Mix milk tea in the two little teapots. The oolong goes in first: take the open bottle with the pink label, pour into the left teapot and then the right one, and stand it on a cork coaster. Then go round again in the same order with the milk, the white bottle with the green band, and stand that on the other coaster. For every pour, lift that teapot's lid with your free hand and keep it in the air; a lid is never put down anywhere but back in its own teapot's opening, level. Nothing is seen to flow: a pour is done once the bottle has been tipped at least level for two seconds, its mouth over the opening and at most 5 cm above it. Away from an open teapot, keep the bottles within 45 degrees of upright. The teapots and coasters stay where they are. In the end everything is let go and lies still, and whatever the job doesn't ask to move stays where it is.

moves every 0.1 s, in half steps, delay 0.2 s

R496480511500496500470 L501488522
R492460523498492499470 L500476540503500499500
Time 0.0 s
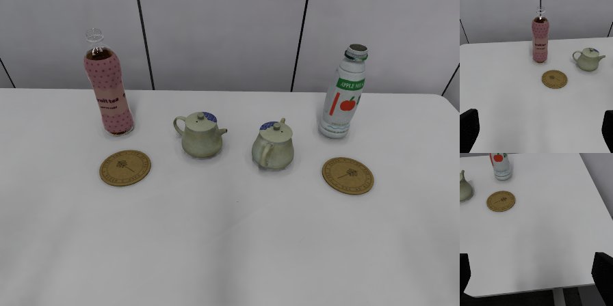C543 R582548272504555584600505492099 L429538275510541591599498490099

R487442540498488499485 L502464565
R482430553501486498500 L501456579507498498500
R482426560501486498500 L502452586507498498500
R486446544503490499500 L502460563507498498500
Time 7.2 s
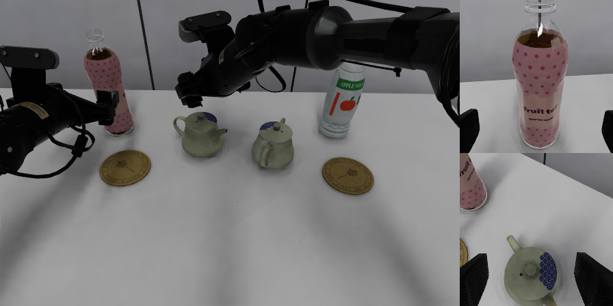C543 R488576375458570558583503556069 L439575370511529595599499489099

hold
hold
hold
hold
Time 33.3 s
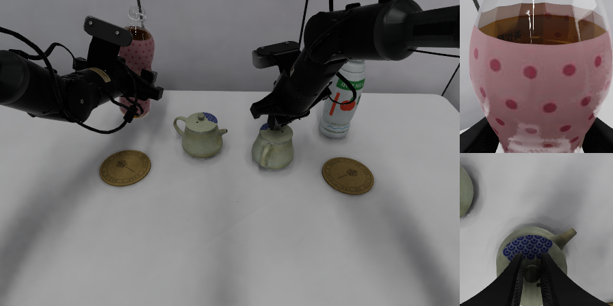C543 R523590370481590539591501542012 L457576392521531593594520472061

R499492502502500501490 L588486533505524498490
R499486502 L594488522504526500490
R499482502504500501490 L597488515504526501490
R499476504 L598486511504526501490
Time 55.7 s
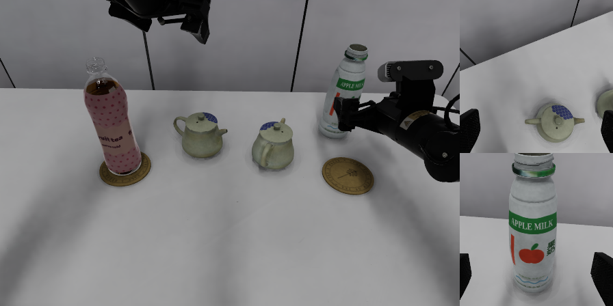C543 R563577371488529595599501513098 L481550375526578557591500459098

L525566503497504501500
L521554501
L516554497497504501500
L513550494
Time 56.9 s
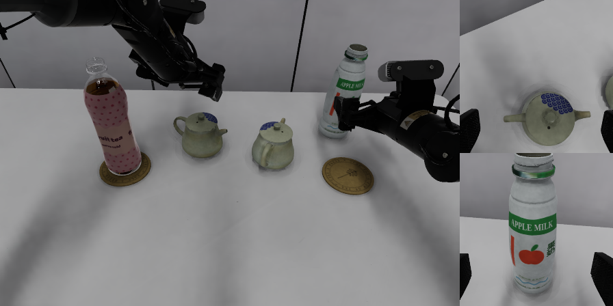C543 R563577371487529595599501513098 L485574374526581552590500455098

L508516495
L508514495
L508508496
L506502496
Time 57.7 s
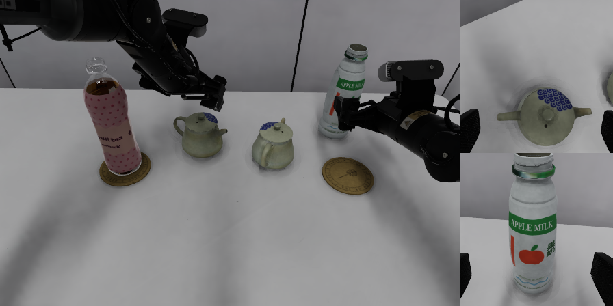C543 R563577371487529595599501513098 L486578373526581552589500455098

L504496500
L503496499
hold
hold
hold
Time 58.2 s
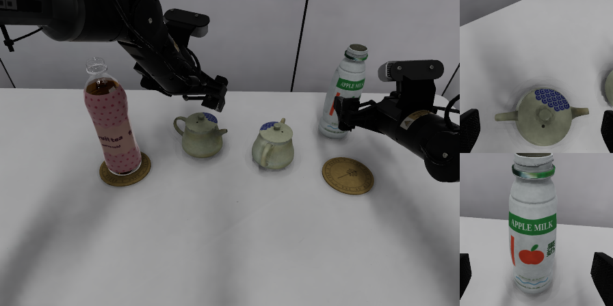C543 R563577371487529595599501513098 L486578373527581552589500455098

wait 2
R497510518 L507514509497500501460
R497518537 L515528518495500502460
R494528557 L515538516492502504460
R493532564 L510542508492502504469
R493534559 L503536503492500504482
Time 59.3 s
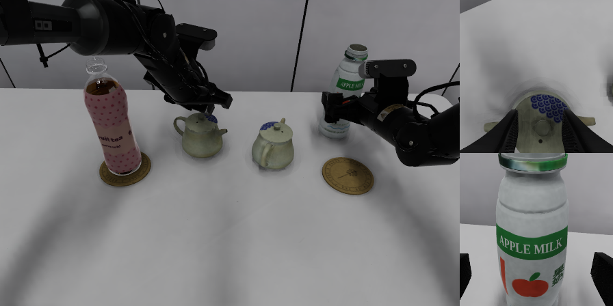C543 R561582384487528595599501513098 L488585375525583549589500455034

R496518522 L501512503
R498516516 L502512501
R497514514497502501500 L501512503497500501500
R497512514 L501512503
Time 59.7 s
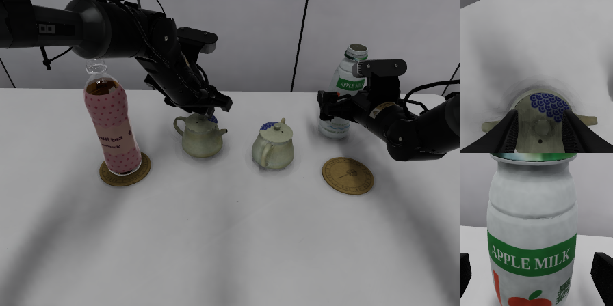C543 R561585389487528595599501513098 L488587375525584548589500454034

R498512512 L502512501
R498512510 L502508501
R499512508 L502506501
R500508504 L502506501
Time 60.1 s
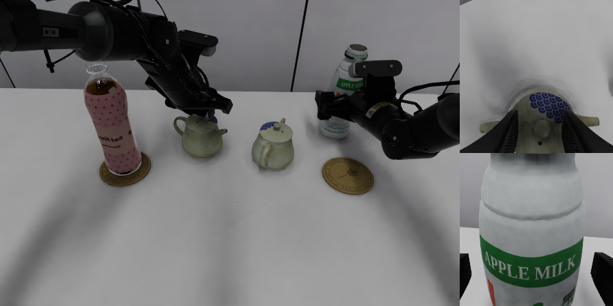C543 R560586392488527595599501513098 L489588375525584548589500454034

R499506502 L500504500
R500506500 L500504500
R498506499
R498506499
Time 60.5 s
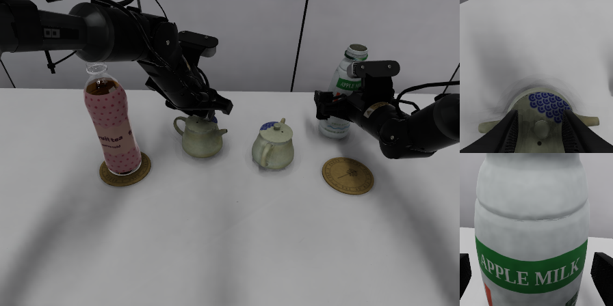C543 R560587393488527595599501513098 L489588375525584547589499454034

R498504499
R501504498
hold
hold
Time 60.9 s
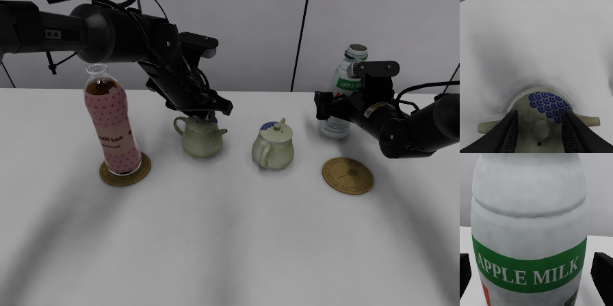C543 R561587393488528595599501512098 L489589375525585547589499454034

hold
R500500500500500500460 L499500502500500500473
R500500500500500500460 L500500500500500500472
R500500500500500500460 L500500500500500500486
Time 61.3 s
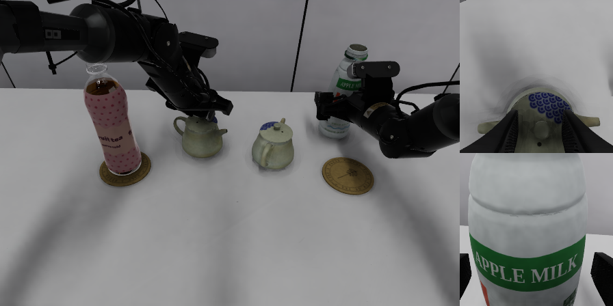C543 R561588393488529595599501512098 L489589375525585547589499454034

R500500500500500500469 L498502499500500500495
R500500500500500500469 L498502499500500500495
R500500500500500500469 L500502500500500500494
hold
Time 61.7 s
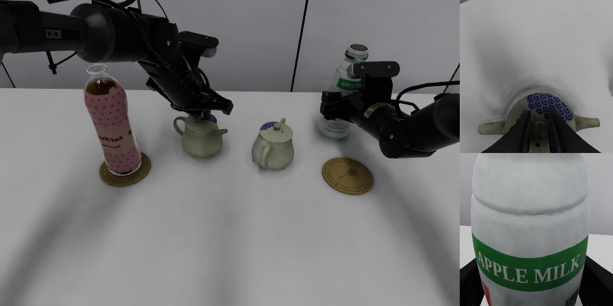C543 R561588393488529595599501512066 L489589375525584548589499454013

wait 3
L499500502
L500498504
R500496500 L500494504
R500490500 L501490503
R500478500 L499482502502500501490
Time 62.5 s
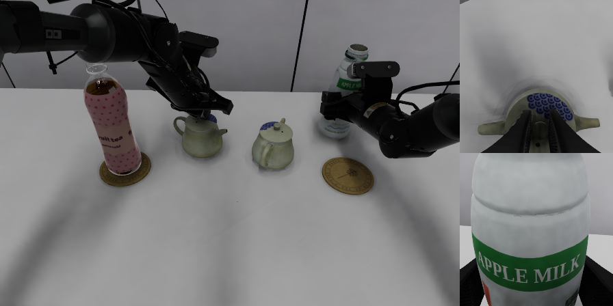C543 R561588393488529595599501512066 L489589375525584548589499454013

R500464500 L499476502
R490432511499496497490 L500456496505502498490
R477400521501494498490 L498436489508502496490
R454404538504488495490 L494434466506502496490
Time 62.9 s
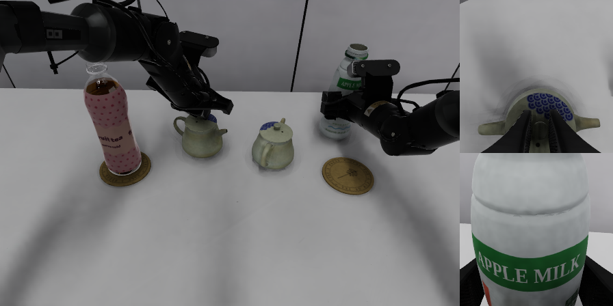C543 R561587392488532594599502512066 L489588375525585547589500454013

R431420549507484492490 L489446445503504499490
R417444552504480489490 L490460430
R436466536503484491490 L495472449
R435480527500484489490 L495478451503504499490
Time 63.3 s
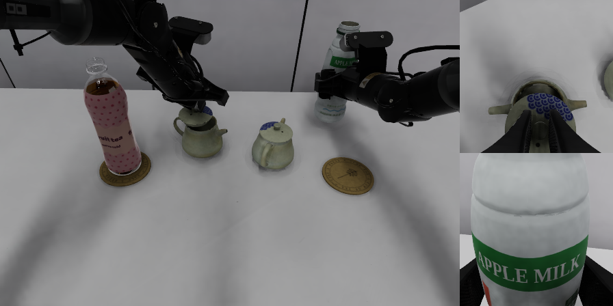C543 R556579397485535592599501515066 L487581371525584548589500454013

R427482524500482487490 L490482445503504499490
R415478528499480485490 L486484433500506500490
R430472523503484486490 L493484450
R426470515503484486490 L494484464
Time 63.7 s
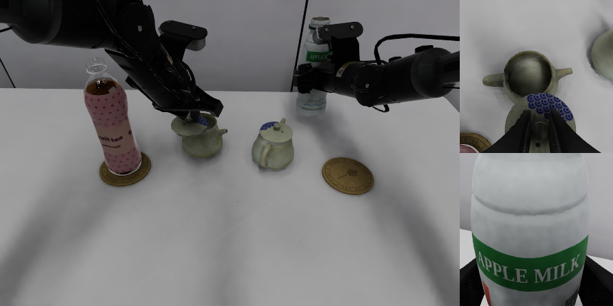C543 R544580402479541589597496525066 L485579359526585546588500452013

R422470514504482484490 L494486470
R412470514501482485490 L494486466503504497490
R430470510504486489490 L498486476
R428468503502486488490 L502486488
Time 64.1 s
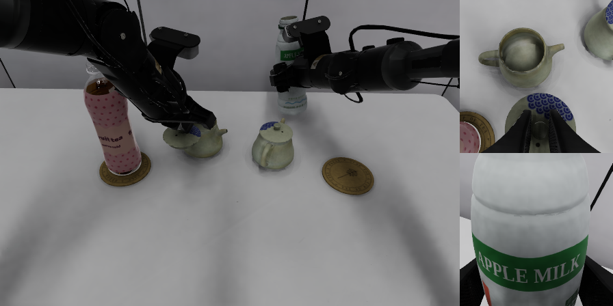C543 R533580404474546585594490534066 L483579353526586545587500451013

R423468499503486486490 L505486498
R413468498502484484490 L505486498
R429466497505486487490 L505488498
R432466488505484487490 L504488500
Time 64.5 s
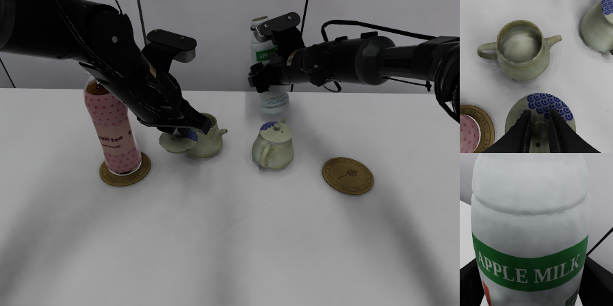C543 R520581404470552580588484544066 L482579350526586544586500450013

R436466483505486487490 L506488500
R440464484505486487490 L504492500
R444464485505488487490
R453464489506490489490
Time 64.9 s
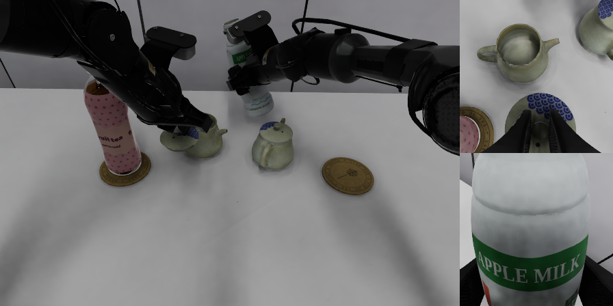C543 R509581401469557576583478551066 L482577350527585545586499449013

R466466487507492492490
R476466489508494495490
R483464489508494495490
R483462489508494496490
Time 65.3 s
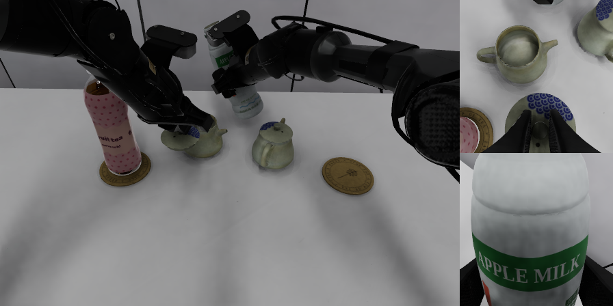C543 R502581398469560573579474555066 L483577350528585545586499449013

R483456489509496499490
R483450489511496500490
R483448489511496500490
R485450494511496500490
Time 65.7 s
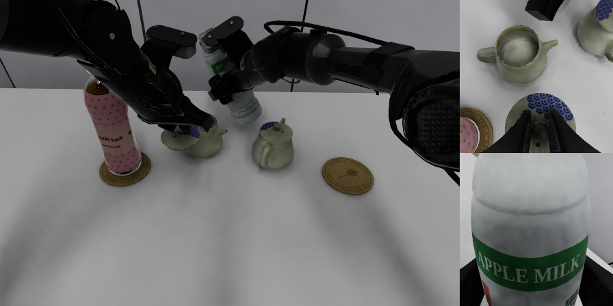C543 R501583396469562572577472557066 L483577350528585545586499449013

R487450500510496502490
R490452503509496503490
R494454504509498503490
R494452504509498503490
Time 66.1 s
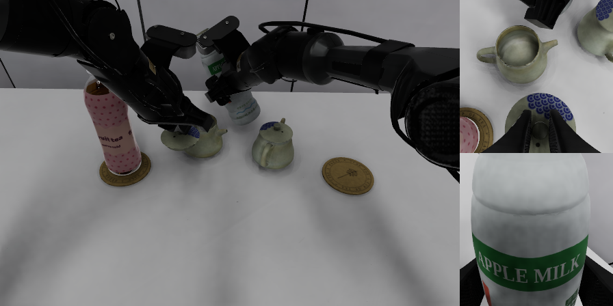C543 R500582394470563572576470558066 L483577350528585545586499449013

R494452504509498503490
R494458504509498503490
R494472504508498503490
R495486502
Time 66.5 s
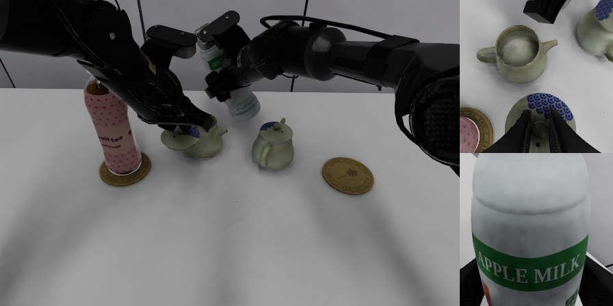C543 R499579394469561573576470558066 L483577350528585545586499449013

R495494502
R496498500
hold
hold
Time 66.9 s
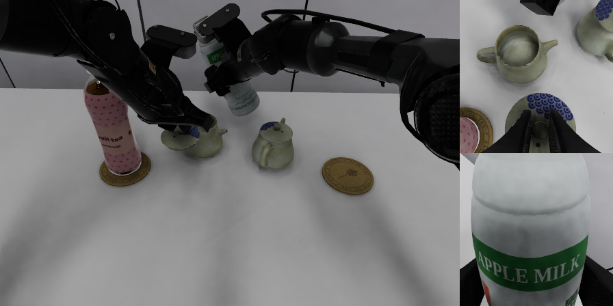C543 R499576394468559574576469557066 L483577350528585545586499449013

hold
hold
hold
R507510494502498494490
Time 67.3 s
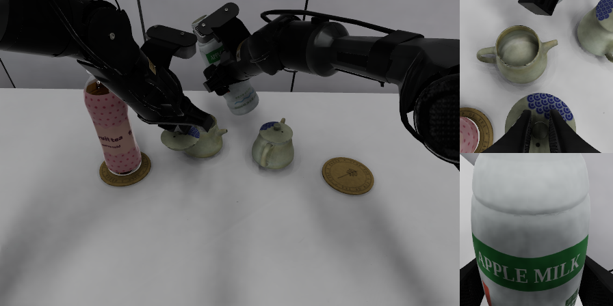C543 R499576394468559574575468558066 L483577350528585545586499449013

R511516487505494487490
R513520481508486477490
R514522480513478471490
R513514488514474467490
R511508498516472463490
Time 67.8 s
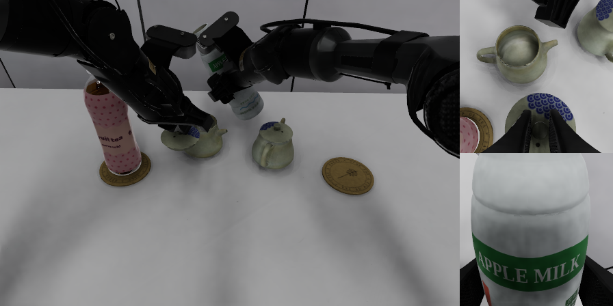C543 R500579392469559574570461560066 L483577350528585545586499449013

R514502507516472463490
R515500512516474463490
R518500515516476463490
R519502518515476465490
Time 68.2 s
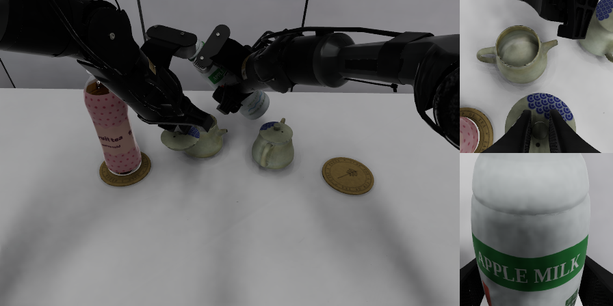C543 R501581390468559574549444567066 L483577350528585545586499449013

R516502519515476465490
R515508518516474463490
R513512518514476462490
R512516515514476462490
